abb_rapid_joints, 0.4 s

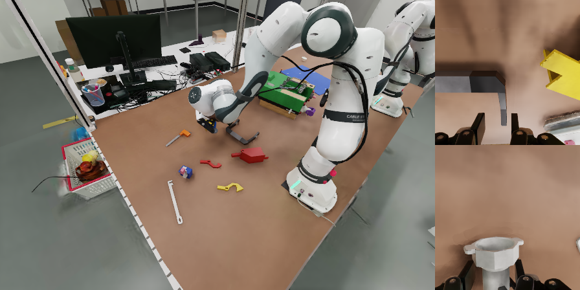R joints 59 31 17 -114 -23 119 75, 164 -52 26, 12 -40 -91, 27 -87 41, 47. L joints 9 20 12 -129 -51 120 -35, 482 568 74, 5 -65 -76, 100 8 0, 32. Camera -50 1170 752, 47 -48 -74, -66 -75 7
T_ROB_R: MoveAbsJ [59.4,31.2,16.9,-113.8,-22.8,119.4,74.8], vmax, fine, tool0;
T_ROB_R: g_MoveTo 46.8;
T_ROB_L: MoveAbsJ [8.7,19.8,12.0,-128.7,-51.4,119.7,-34.6], vmax, fine, tool0;
T_ROB_L: g_MoveTo 31.9;

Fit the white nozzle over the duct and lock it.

T_ROB_R: MoveAbsJ [57.3,24.0,17.5,-114.5,-19.5,113.7,71.6], vmax, fine, tool0;
T_ROB_R: g_MoveTo 0.0;
T_ROB_L: g_MoveTo 32.1;
